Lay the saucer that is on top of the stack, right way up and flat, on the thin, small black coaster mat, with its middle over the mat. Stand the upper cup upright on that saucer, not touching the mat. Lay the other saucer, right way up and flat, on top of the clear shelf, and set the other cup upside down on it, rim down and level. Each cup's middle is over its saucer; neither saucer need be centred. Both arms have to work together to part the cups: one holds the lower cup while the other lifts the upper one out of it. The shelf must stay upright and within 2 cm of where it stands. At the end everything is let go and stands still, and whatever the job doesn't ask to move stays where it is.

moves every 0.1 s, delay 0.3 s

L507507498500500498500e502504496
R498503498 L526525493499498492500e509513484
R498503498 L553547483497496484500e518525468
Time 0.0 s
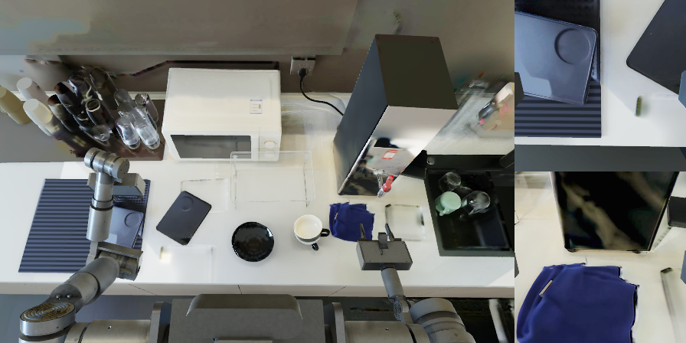C565 R598796334502541591600500498080e604765184 L386789361498600501600502497080e380767303

R498502499 L578562470495493477500e526533451
L597566455491489472500e532535437
L608560442487484468500e536532427
L609546436484479467500e538526420
L602530436481476468500e538517418
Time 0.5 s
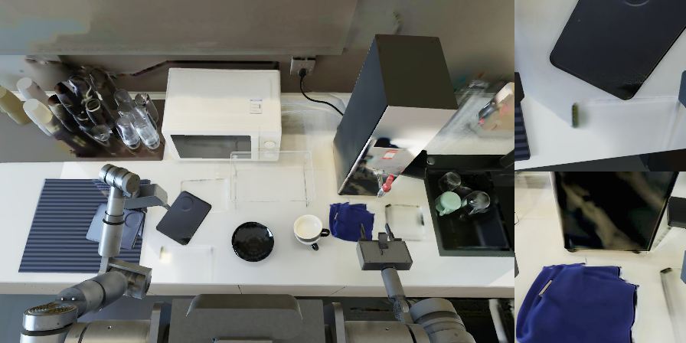C565 R598796334502541591600500498080e604765184 L412809353525597497597475507080e387776289

L588516442480476470500e535508423
L569506452481478475500e530501433
L548500465484482482500e523497448
L526499479490489489500e514497469
L509500491496496496500e505498487
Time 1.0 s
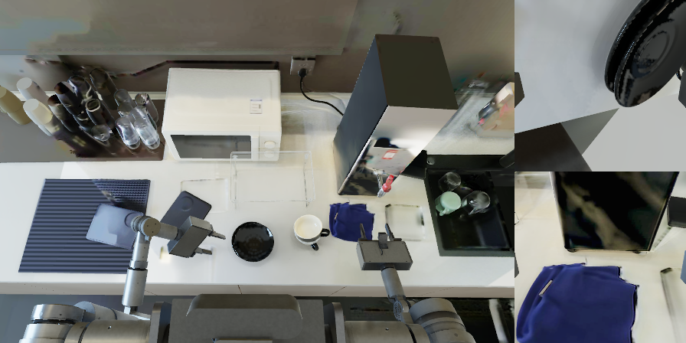C565 R598796334502541591600500498080e604765184 L464825324576565493557439554080e403786252

L500500498
hold
hold
hold
L505502500500500500460
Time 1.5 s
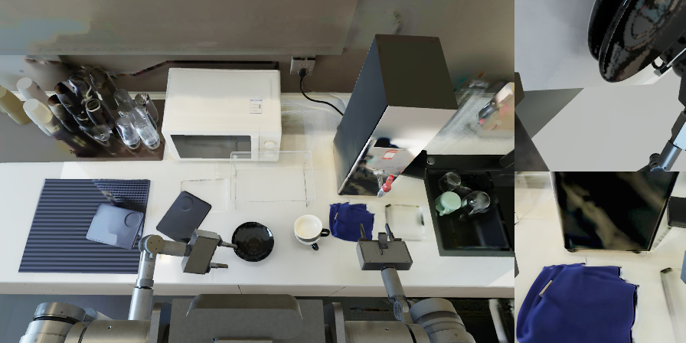C565 R598796334502541591600500498080e604765184 L474825316584553497540440569080e409786239

L510503501500500500460
L508502500500500500460e482503499
L507502500500500500475e474504499
L505506497501501501490
L507505499
L507503499e482502502
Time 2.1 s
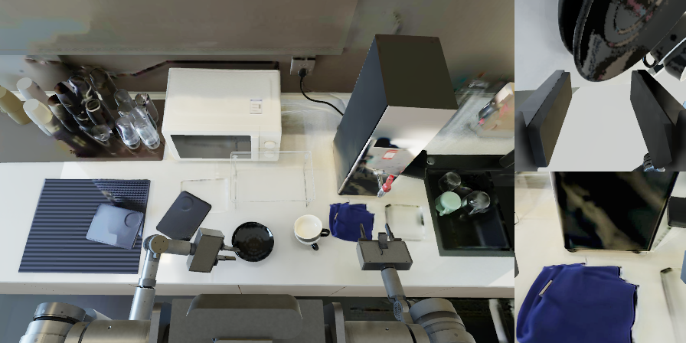C565 R598796334502541591600500498080e604765184 L478824317585552498539439569027e407786239

L507503500e475503504
L502507497
L503504499
L504502500
L504502499e484501504
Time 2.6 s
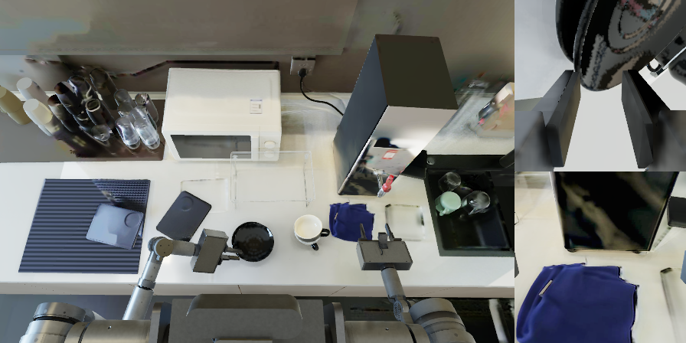C565 R598796334502541591600500498080e604765184 L481827317585553498539439569021e399787240

L504502499e480501505
L500505498
L502503500
L502502500
L502501500e490500503
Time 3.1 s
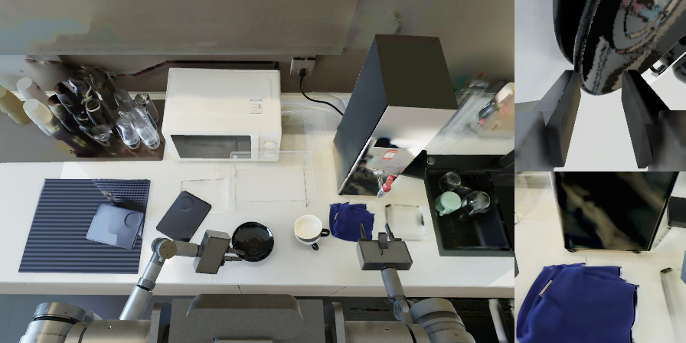C565 R598796334502541591600500498080e604765184 L483828316585553498539439569021e395787242

L502501500e488500504
L500503499
L501502499
L501501500
L502501500
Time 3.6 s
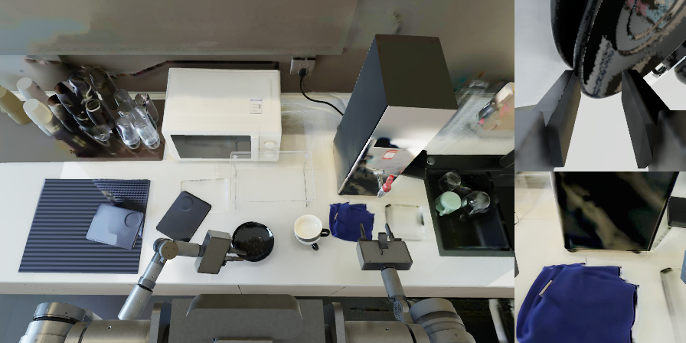C565 R598796334502541591600500498080e604765184 L485829316585553498539439569021e392788243

L502501500e492500503
L502501500e491500504
L500503499
L501502500
L501501500
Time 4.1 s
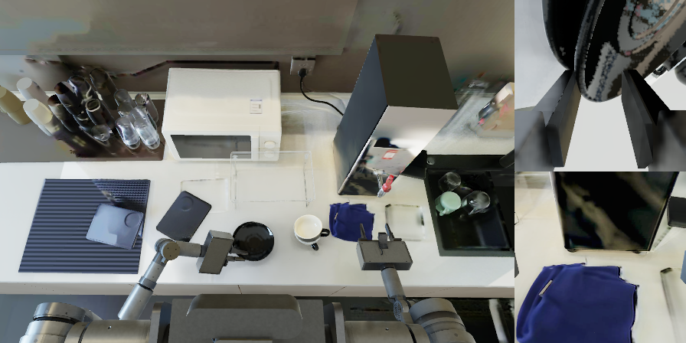C565 R598796334502541591600500498080e604765184 L486829316585553498539439569021e392788244

L501501500
hold
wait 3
L501501500500498500500
L502503500500496500500
L503504499500495500500
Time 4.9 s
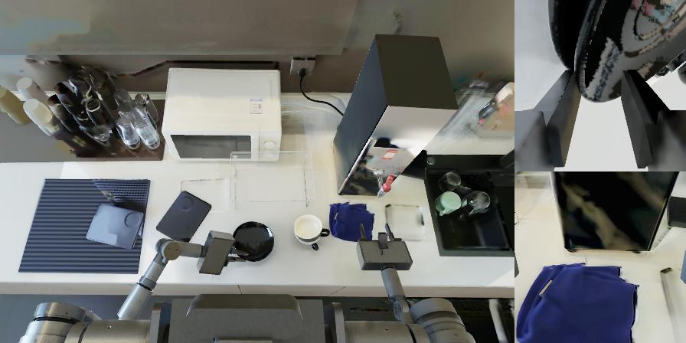C565 R598796334502541591600500498080e604765184 L486830316585553498539440569021e391788244

L503504498500495500500
L502502497e497500493
L500501498e494500498
L498502499500500500480
L500500500500500500480
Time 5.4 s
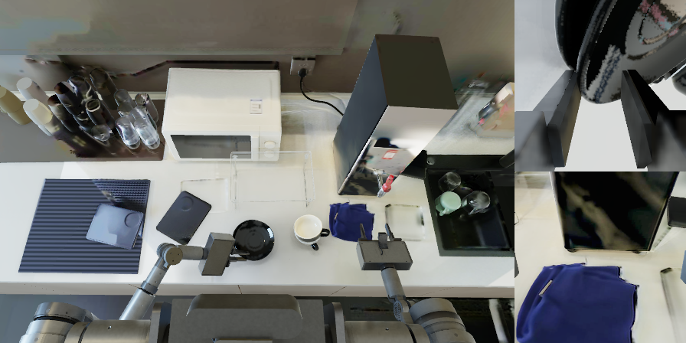C565 R598796334502541591600500498080e604765184 L488831317585553504535439571020e392787240

L500500500500500500495
L500500501500499500495
L500500500500499500495
L501495499
L500490500
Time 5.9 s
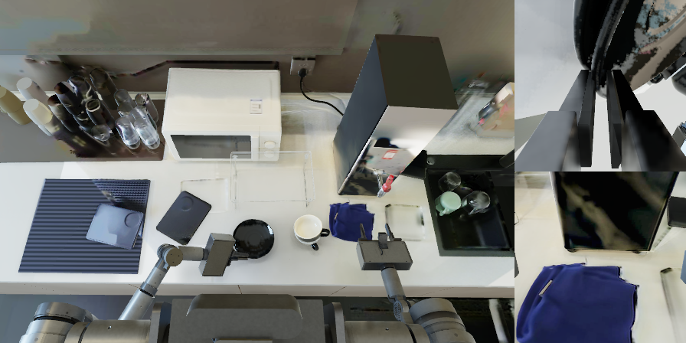C565 R598796334502541591600500498080e604765184 L488831316585553504535439571005e391787240

L500488501
L500487501
L500486500e493500503
L500486500e492500503
L499491500
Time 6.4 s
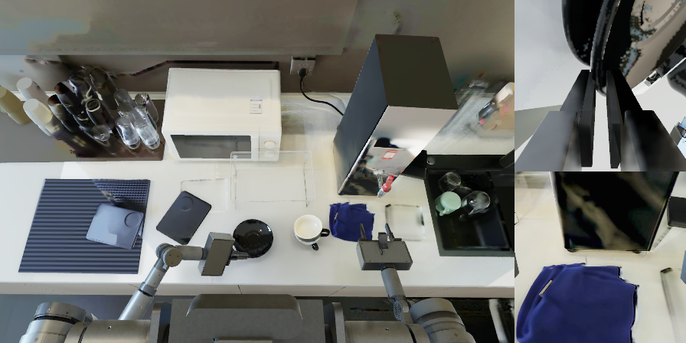C565 R598796334502541591600500498080e604765184 L487828317584553504534440572005e391787240

L500490501
L501487501
L501489501
L500489500
L500486500
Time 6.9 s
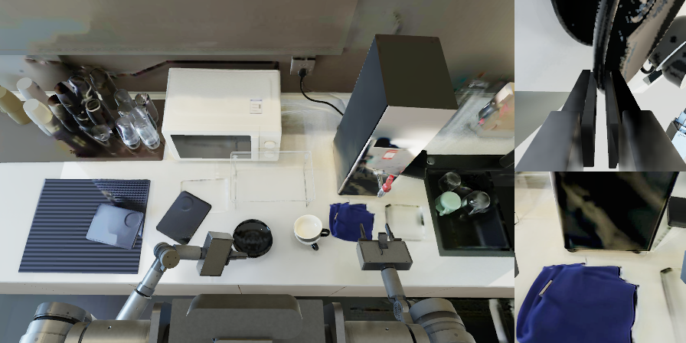C565 R598796334502541591600500498080e604765184 L486823315584554504535441573004e389787240

L500489501
L500489501e495500504
L500487501e495500505
L500489501
L500495501
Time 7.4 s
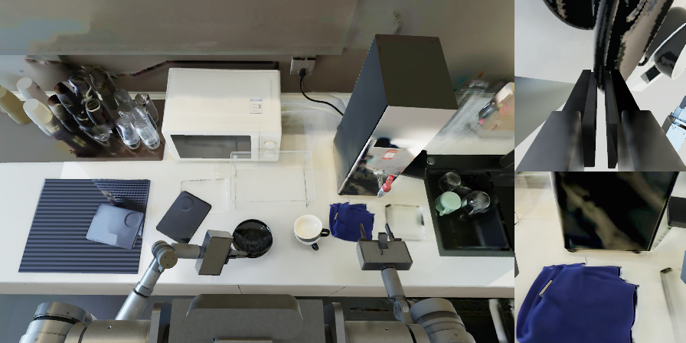C565 R598796334502541591600500498080e604765184 L487818315584554504535441573004e390788240

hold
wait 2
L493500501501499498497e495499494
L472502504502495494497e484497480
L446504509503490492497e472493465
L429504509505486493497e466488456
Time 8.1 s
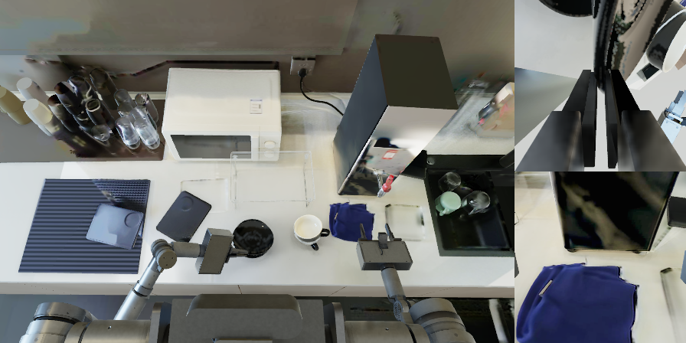C565 R598796334502541591600500498080e604765184 L487813316585552504534439572004e388787240

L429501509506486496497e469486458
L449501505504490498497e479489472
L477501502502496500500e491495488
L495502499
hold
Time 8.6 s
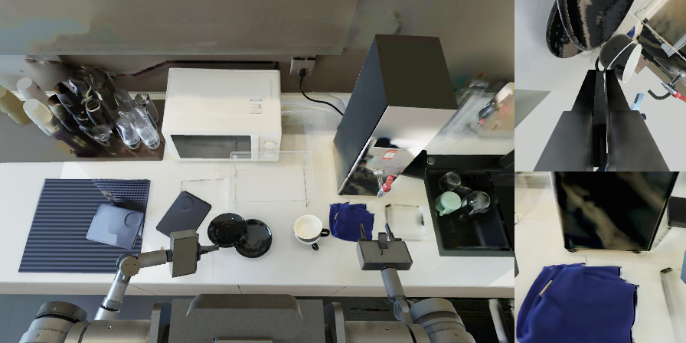C565 R598796334502541591600500498080e604765184 L460813322588540525512430570000e376783226

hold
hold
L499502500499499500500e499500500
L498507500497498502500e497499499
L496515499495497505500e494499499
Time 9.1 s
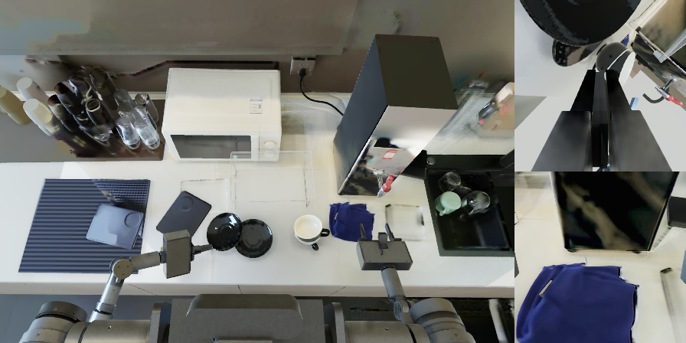C565 R598796334502541591600500498080e604765184 L456813322588540527511429570000e374782223

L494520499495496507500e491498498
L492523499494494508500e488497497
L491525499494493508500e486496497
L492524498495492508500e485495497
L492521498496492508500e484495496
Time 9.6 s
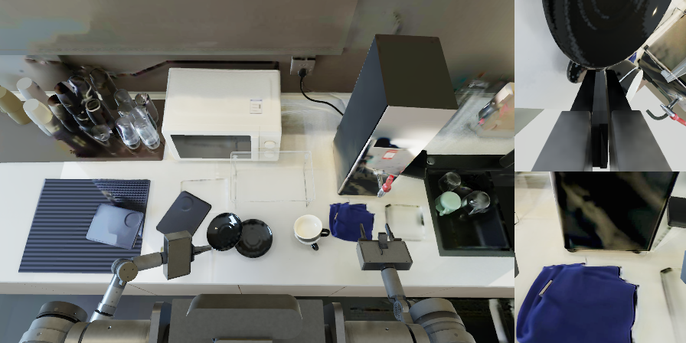C565 R598796334502541591600500498080e604765184 L454820323582549530511435575000e371782223

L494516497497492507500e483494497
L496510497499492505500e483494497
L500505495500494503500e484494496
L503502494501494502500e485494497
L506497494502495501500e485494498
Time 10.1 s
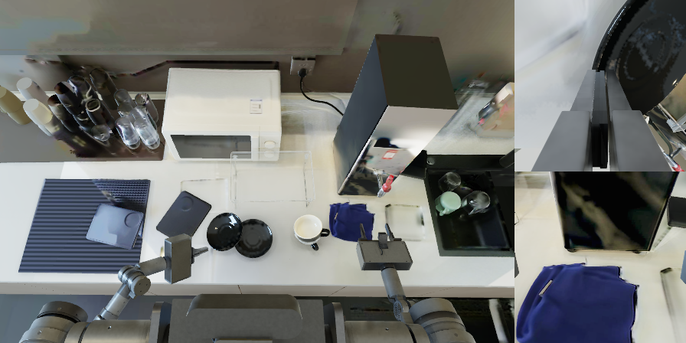C565 R598796334502541591600500498080e604765184 L450830324569561539506442581000e363779222

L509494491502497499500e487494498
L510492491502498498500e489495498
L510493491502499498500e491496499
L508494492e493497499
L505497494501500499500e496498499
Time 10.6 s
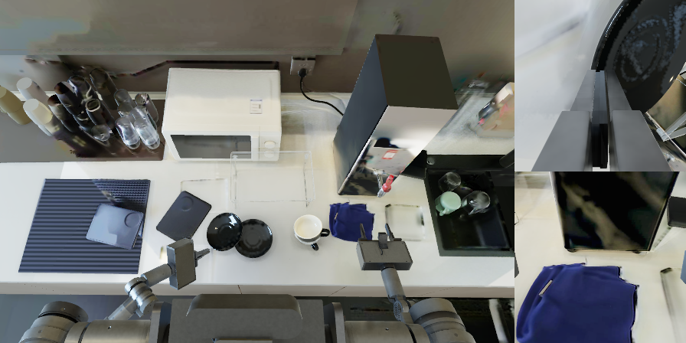C565 R598796334502541591600500498080e604765184 L452828322564561548498440580000e356777221

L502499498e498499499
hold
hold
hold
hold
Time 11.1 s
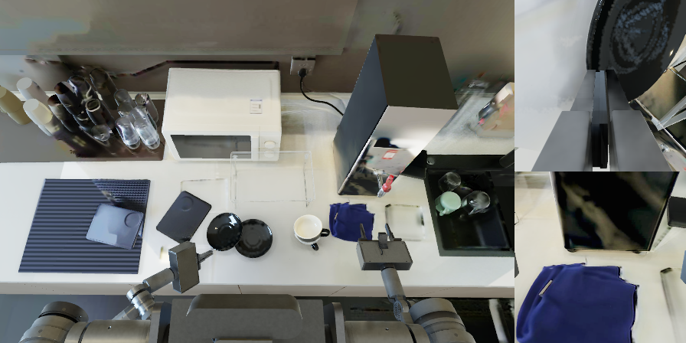C565 R598796334502541591600500498080e604765184 L455825320565558550496437578000e354775220

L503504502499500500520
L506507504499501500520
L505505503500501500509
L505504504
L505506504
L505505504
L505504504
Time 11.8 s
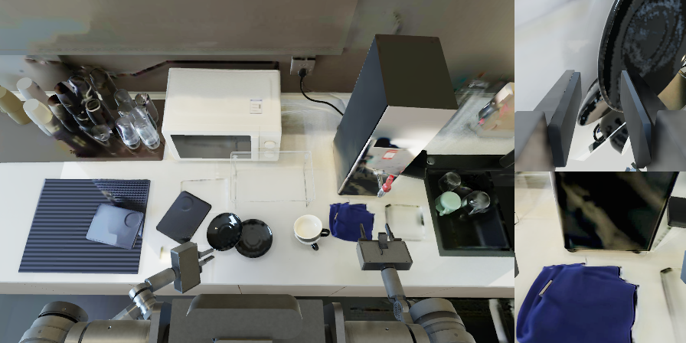C565 R598796334502541591600500498080e604765184 L456829320565559548497439579020e354776222

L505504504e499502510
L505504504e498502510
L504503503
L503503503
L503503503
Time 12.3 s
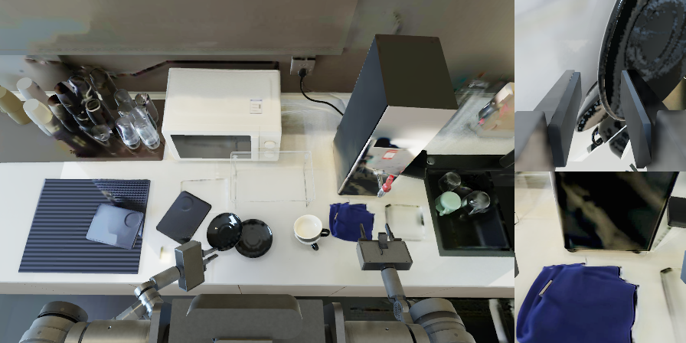C565 R598796334502541591600500498080e604765184 L459831322565559548496439579020e356778224

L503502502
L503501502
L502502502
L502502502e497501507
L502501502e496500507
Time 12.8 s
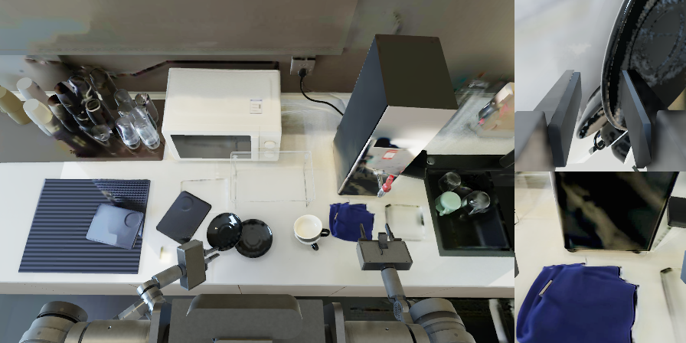C565 R598796334502541591600500498080e604765184 L460833323565559548497439579020e356778227

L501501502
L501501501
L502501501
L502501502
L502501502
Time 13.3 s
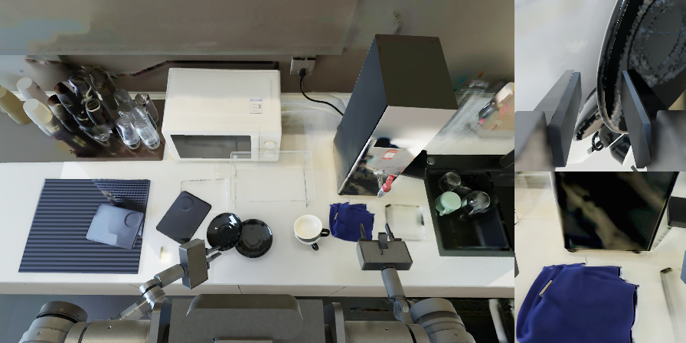C565 R598796334502541591600500498080e604765184 L462833324565559548497439579020e357779228

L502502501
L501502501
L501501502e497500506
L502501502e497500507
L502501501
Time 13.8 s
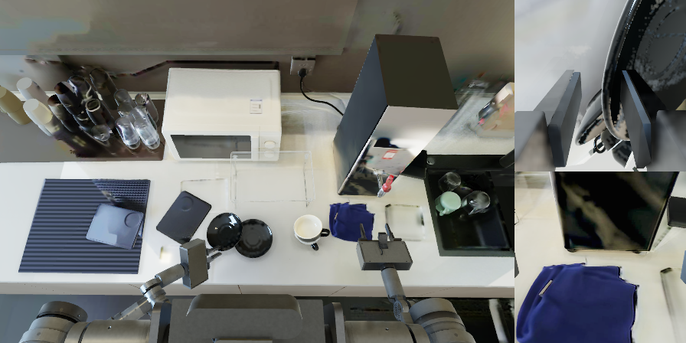C565 R598796334502541591600500498080e604765184 L462834324565559548497439579020e357779229

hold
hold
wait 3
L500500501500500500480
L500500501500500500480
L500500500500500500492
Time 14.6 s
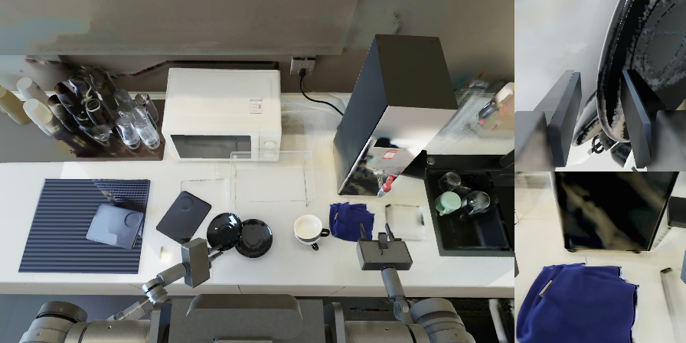C565 R598796334502541591600500498080e604765184 L463834325565559548497439579020e357780231

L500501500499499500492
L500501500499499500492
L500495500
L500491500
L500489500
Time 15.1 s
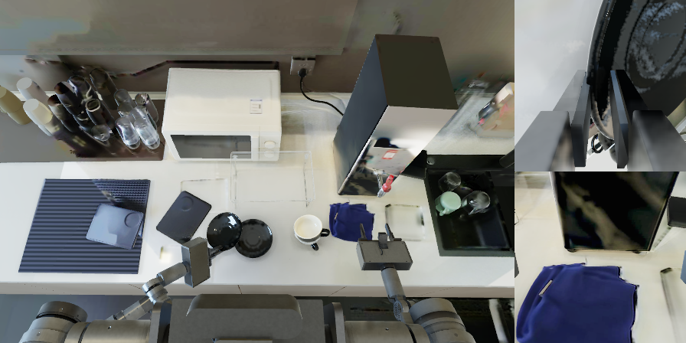C565 R598796334502541591600500498080e604765184 L463834325565558549497438578009e357780231

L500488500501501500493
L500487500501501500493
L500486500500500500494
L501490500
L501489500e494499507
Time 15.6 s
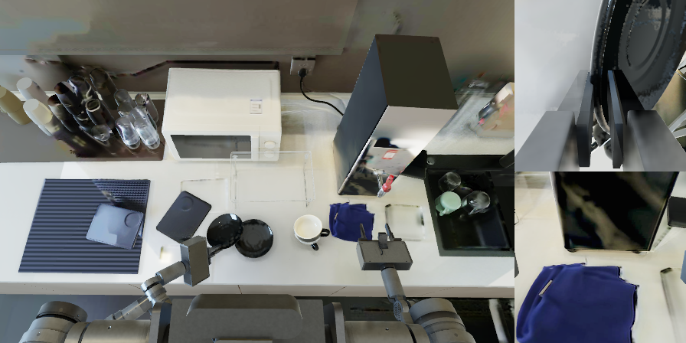C565 R598796334502541591600500498080e604765184 L463830326565559549496439579006e357780231

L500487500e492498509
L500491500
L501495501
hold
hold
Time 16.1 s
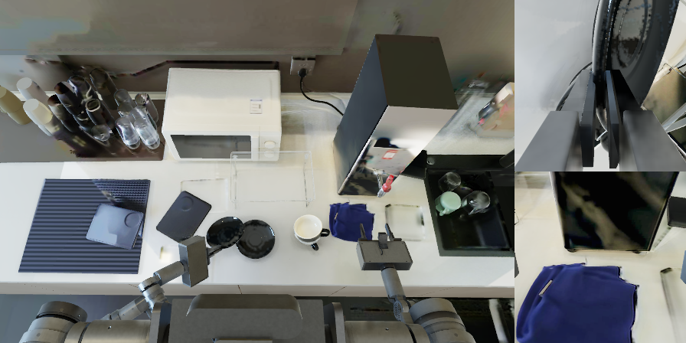C565 R598796334502541591600500498080e604765184 L463825324564560548496440580004e354779233

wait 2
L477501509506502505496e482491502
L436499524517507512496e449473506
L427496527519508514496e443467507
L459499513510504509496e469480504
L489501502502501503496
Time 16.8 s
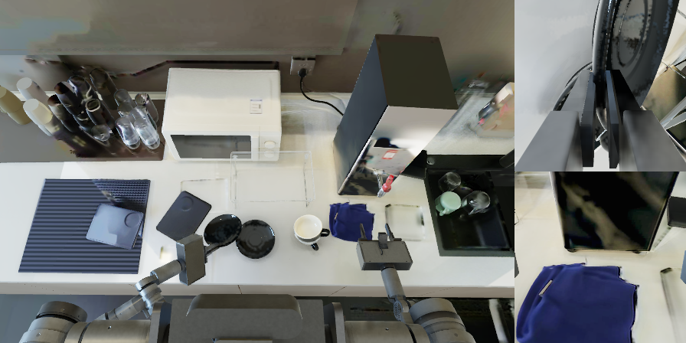C565 R598796334502541591600500498080e604765184 L457823328564558551501433574004e351777234

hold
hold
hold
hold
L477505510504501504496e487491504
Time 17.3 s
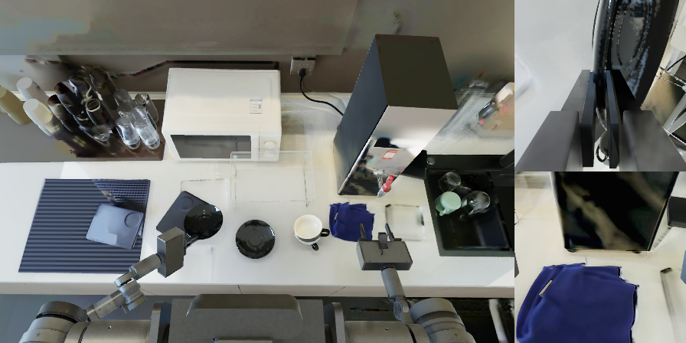C565 R598796334502541591600500498080e604765184 L441823334560558555512425565004e336768237

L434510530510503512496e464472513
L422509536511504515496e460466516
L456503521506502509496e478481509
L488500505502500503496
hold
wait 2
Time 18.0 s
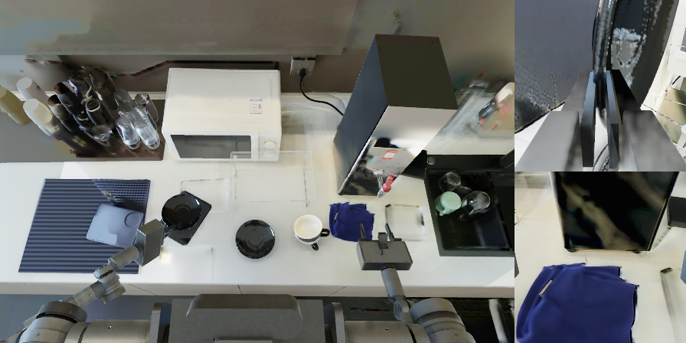C565 R598796334502541591600500498080e604765184 L419825345554559560526420554004e326760241

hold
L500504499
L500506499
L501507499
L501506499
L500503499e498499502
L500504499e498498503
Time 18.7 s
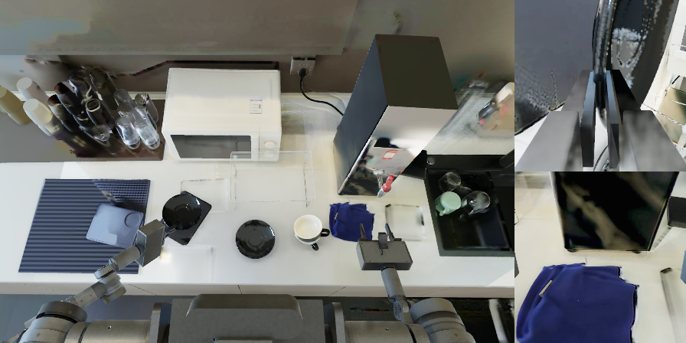C565 R598796334502541591600500498080e604765184 L419826345554558561526420554004e326760240

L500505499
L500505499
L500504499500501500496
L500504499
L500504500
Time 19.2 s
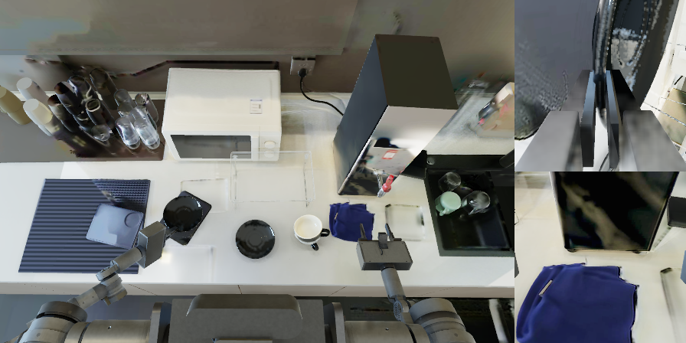C565 R598796334502541591600500498080e604765184 L420829344554558560526420554004e327761240

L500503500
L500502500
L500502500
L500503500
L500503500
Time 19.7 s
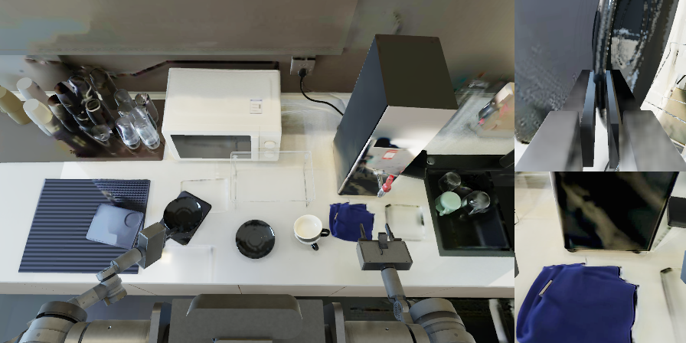C565 R598796334502541591600500498080e604765184 L419831343555558560526420554004e327761240

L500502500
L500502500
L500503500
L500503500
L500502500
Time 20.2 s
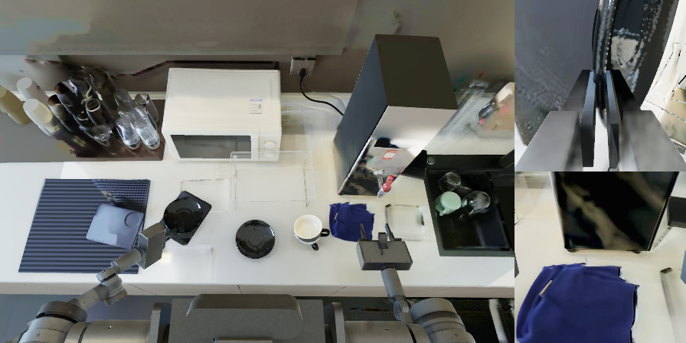C565 R598796334502541591600500498080e604765184 L419833343555559560527420554004e327761240

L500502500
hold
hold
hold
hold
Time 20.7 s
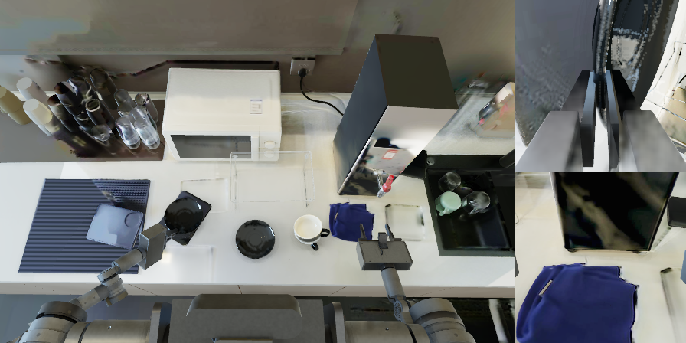C565 R598796334502541591600500498080e604765184 L420833343555558560526420554004e328762240

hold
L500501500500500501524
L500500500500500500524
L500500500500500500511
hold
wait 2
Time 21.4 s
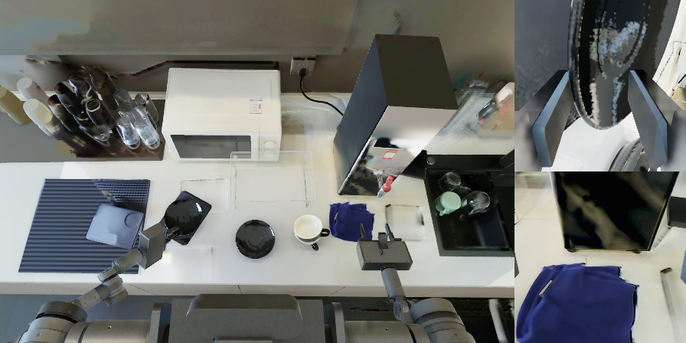C565 R598796334502541591600500498080e604765184 L420833343555558560527420553028e328762240

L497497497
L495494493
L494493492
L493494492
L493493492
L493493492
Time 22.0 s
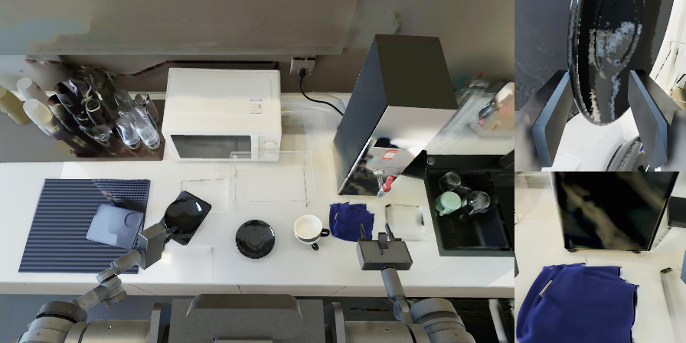C565 R598796334502541591600500498080e604765184 L419831343555558560527419553028e327761238

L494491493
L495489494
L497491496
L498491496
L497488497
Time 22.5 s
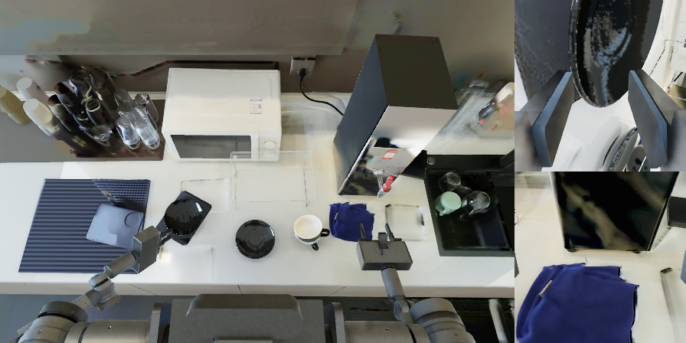C565 R598796334502541591600500498080e604765184 L416827339555558560526419553028e324757235

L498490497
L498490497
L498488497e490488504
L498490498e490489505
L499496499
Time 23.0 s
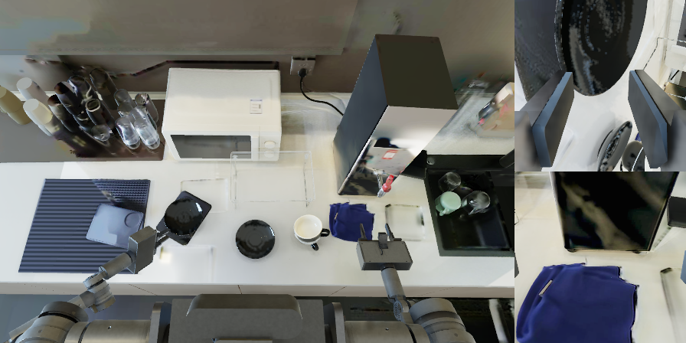C565 R598796334502541591600500498080e604765184 L414821338555558560527419553028e321753234

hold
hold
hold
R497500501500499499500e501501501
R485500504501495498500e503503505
